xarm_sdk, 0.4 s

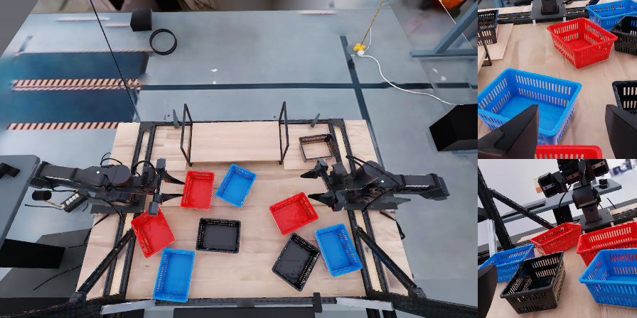R -12 -215 198, -9 100 2, 95 9 -31, 80. L -18 213 200, -2 -95 -30, -100 4 -8, 35. Camera -258 14 916, 44 0 -90, -1 -100 -1
right.set_servo_cartesian([-11.8, -215.1, 197.8, -86.5, -71.9, 1.6])
right.set_gripper_position(850)
left.set_servo_cartesian([-17.6, 213.0, 200.0, -165.6, -71.8, -106.2])
left.set_gripper_position(376)

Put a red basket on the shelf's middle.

left.set_servo_cartesian([-28.6, 206.4, 178.3, -167.7, -55.1, -103.8])
left.set_gripper_position(364)
